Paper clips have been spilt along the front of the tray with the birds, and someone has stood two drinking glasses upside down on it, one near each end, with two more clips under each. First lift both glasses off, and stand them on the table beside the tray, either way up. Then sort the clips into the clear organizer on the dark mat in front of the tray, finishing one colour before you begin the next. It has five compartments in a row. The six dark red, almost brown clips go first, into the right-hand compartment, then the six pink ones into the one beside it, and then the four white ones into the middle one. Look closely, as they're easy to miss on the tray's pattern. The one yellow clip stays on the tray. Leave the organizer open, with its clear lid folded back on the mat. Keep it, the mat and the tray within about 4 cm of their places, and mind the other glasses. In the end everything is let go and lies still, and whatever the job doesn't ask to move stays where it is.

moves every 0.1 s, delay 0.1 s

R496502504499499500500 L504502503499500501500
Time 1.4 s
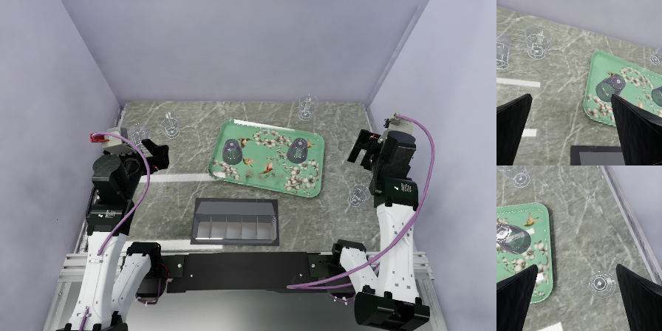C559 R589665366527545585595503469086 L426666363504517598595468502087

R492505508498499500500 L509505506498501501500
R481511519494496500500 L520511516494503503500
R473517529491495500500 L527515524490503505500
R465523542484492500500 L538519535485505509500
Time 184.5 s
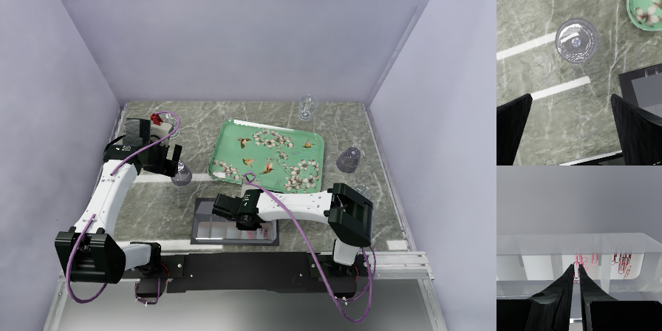C559 R497724328502592539600499498005 L425698365512583555596504473087

R504500500
R503500500
R502500500
hold
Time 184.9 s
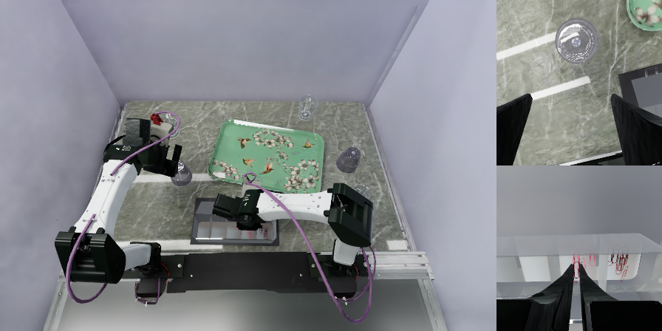C559 R498724328503592539600497498005 L425698365512583555596504473087

hold
hold
hold
R499499500500500501514
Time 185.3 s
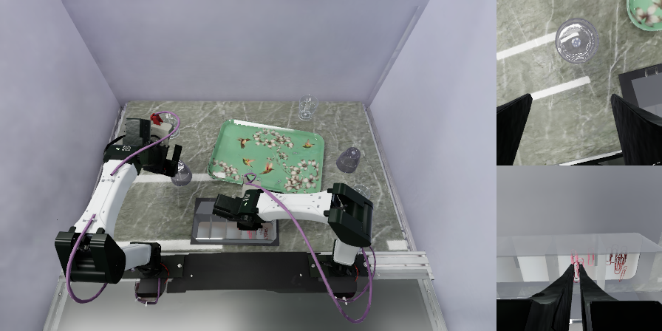C559 R498724328504592539600497498005 L425698365512583555596504473087

R499499500500500501513
R499494500500500501510
R499489500
R499475501
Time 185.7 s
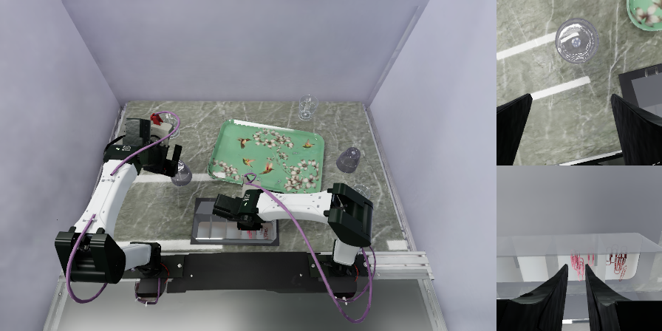C559 R498724328504592539600497498018 L425698365512583555596504473087

R498461502
R496455508501498503500
R499456514501497503500
R505467524500493502500
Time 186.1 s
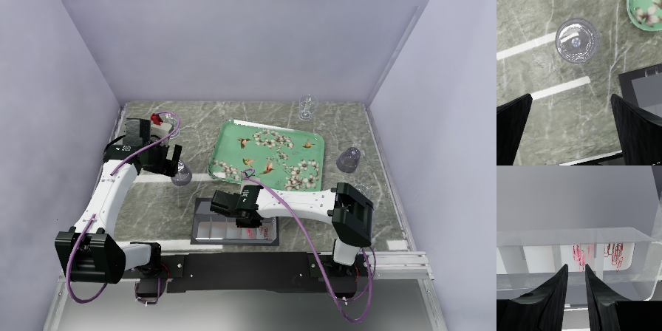C559 R497718328505592539600496498018 L425698365512583555596504473087

R508477535500490501500
R508489549500482502500
R505497557499475504500
R500502563499468506500
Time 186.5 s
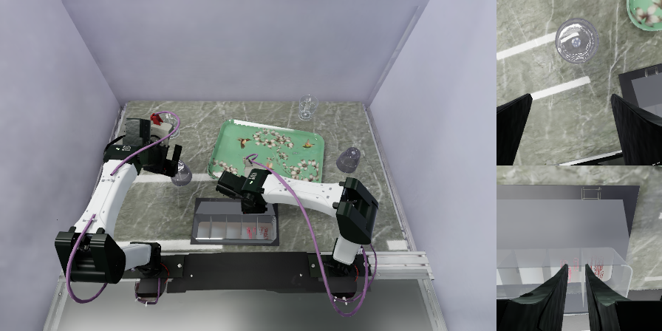C559 R502714340506592539600492503018 L425698365512583555596504473087

R498508564499464506500
R495511560500463505500
R492514557500463505500
R489513552500466506500
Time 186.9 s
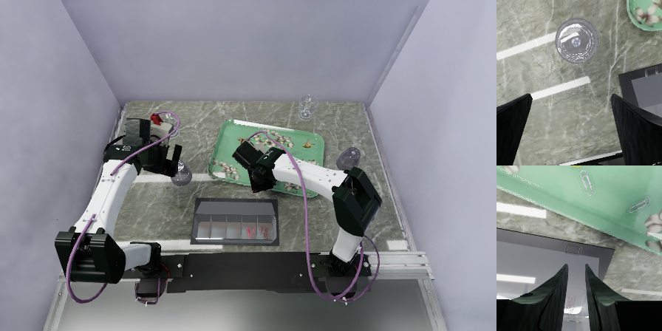C559 R508718359497593537596493526018 L425698365512583555596504473087

R486507551501470508500
R483505546503475509500
R482506540504480509500
R482509527504485509500
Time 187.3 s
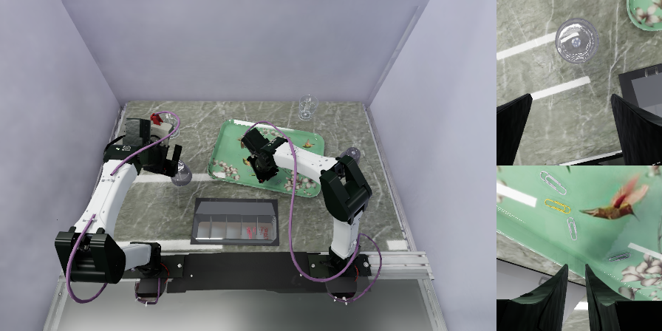C559 R510725372491595531589493546018 L425698365512583555596504473087

R482510519504489509500
R480506514505492509500
R482504510504494508500
R485503507503495507500
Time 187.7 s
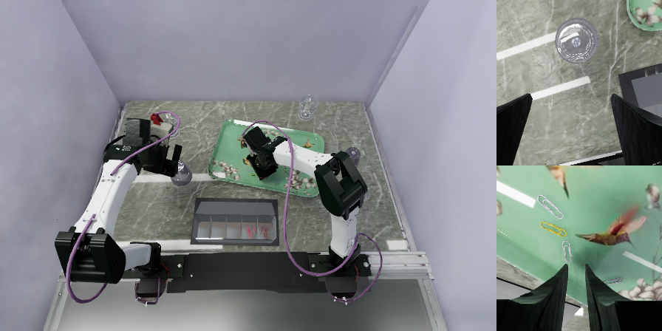C559 R509729376487594532585494552018 L425698365512583555596504473087

R487501505502495506500
R488499504502495506500
R488498504501496506500
R488498504501496506500
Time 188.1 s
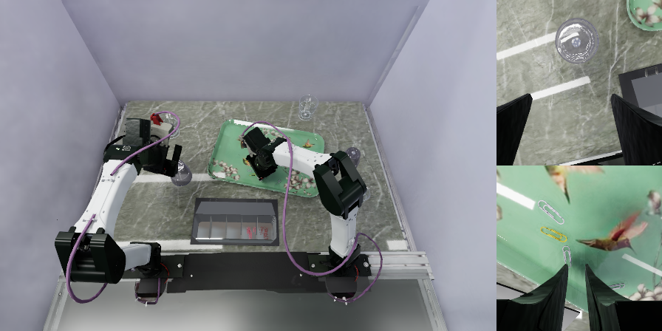C559 R508730376486593533585494552018 L425698365512583555596504473087

R488498503501496506500
R490498503501497505500
R493499503501498504500
R496499501
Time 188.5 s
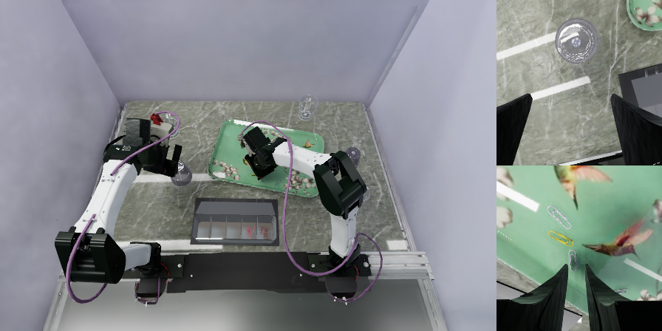C559 R506729377482593533584497555018 L425698365512583555596504473087

hold
hold
hold
hold
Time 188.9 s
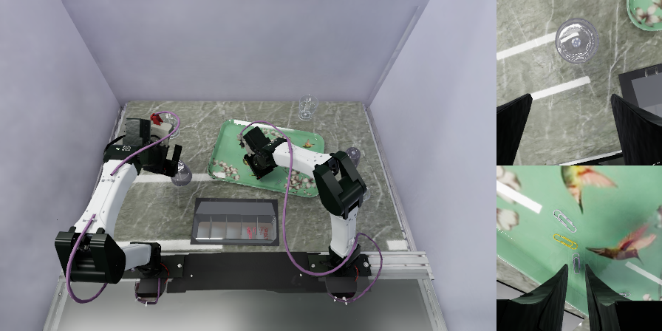C559 R505729377480592533583499556018 L425698365512583555596504473087

R501502499500497499500
R501504498500494499500
R500506498500494500500
R500506499500496500500
R499505500
R498505501
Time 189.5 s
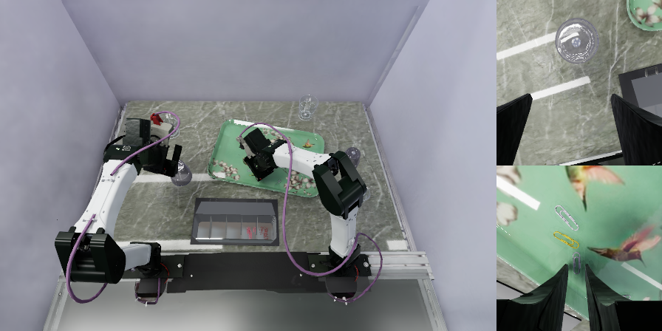C559 R505731376479592532581498559018 L425698365512583555596504473087

R499504501
R499504501
R500503500
hold
